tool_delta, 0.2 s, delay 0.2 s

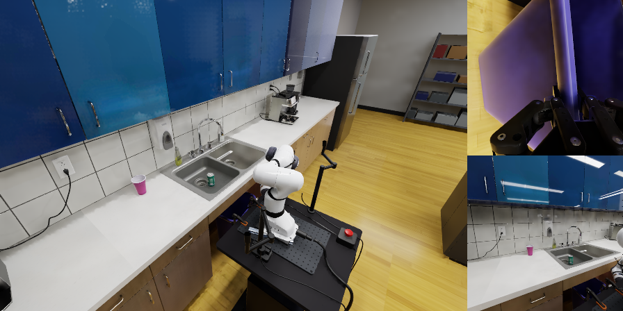R 127 1347 1368, -72 69 11, -58 -67 46, 25. Camera 977, 0 51 86, 100 0 0

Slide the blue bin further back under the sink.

R496513509500499501475
